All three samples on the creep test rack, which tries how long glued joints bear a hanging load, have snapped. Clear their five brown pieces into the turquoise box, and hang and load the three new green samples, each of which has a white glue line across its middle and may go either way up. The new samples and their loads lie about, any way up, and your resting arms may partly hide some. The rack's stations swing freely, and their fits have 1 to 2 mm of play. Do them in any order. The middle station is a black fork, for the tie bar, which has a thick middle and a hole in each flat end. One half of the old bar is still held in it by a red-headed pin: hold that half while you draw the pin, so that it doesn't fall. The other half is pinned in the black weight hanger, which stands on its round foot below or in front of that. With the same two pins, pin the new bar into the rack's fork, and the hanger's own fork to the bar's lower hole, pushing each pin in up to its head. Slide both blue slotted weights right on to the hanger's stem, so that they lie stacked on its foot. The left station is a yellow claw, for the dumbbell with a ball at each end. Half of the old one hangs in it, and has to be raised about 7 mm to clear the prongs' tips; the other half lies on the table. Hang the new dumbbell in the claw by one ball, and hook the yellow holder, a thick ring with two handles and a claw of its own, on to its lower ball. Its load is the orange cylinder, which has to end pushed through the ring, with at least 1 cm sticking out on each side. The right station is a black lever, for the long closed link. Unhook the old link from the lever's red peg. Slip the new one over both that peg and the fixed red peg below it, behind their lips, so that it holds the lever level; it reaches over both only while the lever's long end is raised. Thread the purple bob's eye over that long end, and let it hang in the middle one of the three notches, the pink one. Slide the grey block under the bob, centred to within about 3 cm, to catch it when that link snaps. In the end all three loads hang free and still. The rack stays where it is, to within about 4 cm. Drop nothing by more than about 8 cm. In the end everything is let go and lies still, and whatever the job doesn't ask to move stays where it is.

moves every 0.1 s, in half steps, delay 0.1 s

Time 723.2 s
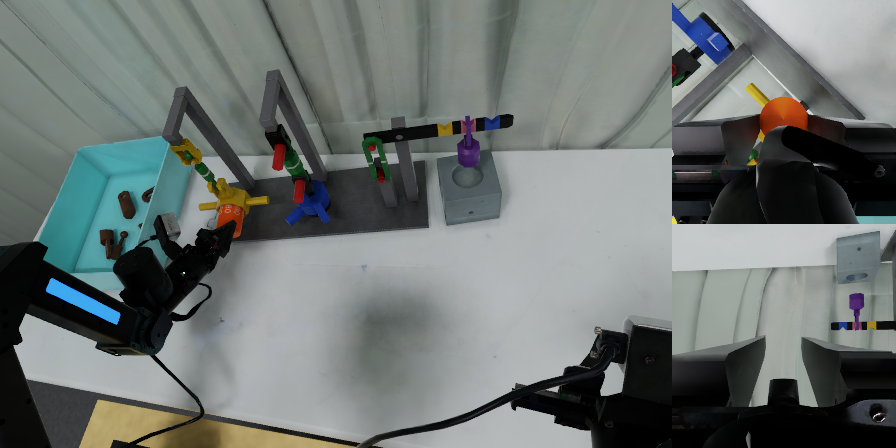C557 R536615279526547585404500529029 L406661354540534585430571505046

L498506514
L498504516
L498504514
L498506512
L498508510
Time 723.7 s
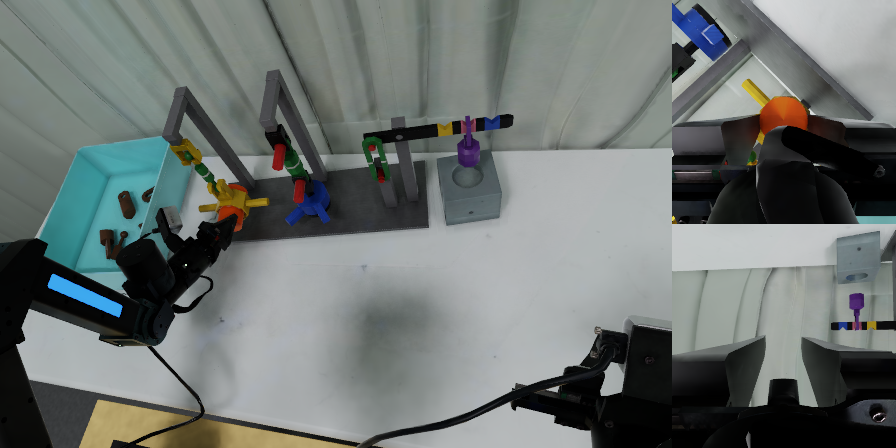C557 R536615279526547585404500529029 L406661357540534585430571505046

L497506509
L497506505
L496506501
L496506501
L496506501
L496506501
L496506501
L498504500
L498504498
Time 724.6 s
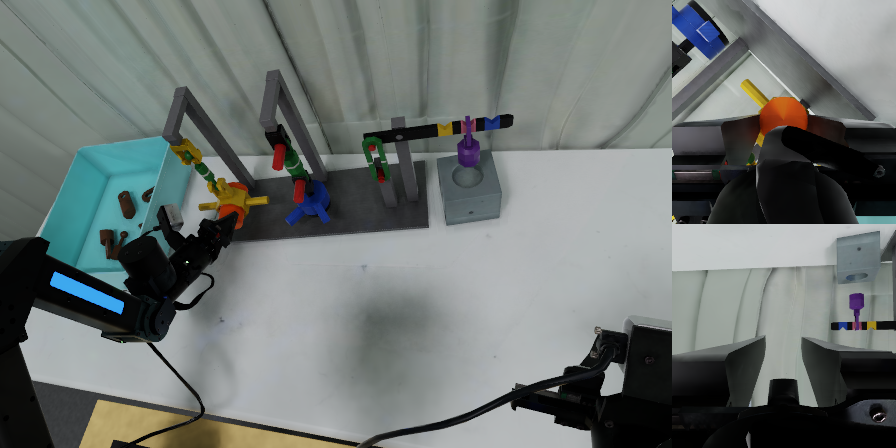C557 R536615279526547585404500529029 L406661359540534585430571505046

L500504498
L500504498
L500504498
L500504498
L500504498
L500504498
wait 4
L500502498500500500514
L500502500500500500514
L500502500500500500512
